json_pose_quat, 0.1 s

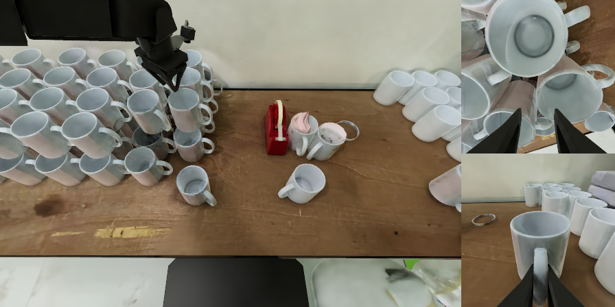R 359 -587 95, 98 -8 -21, -8 -100 -1, 13. L 635 181 227, 4 4 -100, -57 -82 -6, 36. Base. Camera 217 26 593, 50 0 -87, 0 -100 0
{"right": {"position": [0.359, -0.587, 0.095], "rotation": [0.023, 0.776, -0.034, 0.630], "gripper": 0.013}, "left": {"position": [0.635, 0.181, 0.227], "rotation": [0.025, -0.955, 0.297, -0.012], "gripper": 0.036}, "base": [0.000, 0.000, 0.000]}

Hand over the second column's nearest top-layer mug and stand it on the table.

{"right": {"position": [0.354, -0.587, 0.080], "rotation": [0.019, 0.772, -0.039, 0.634], "gripper": 0.000}, "left": {"position": [0.634, 0.184, 0.213], "rotation": [0.024, -0.956, 0.293, -0.011]}}
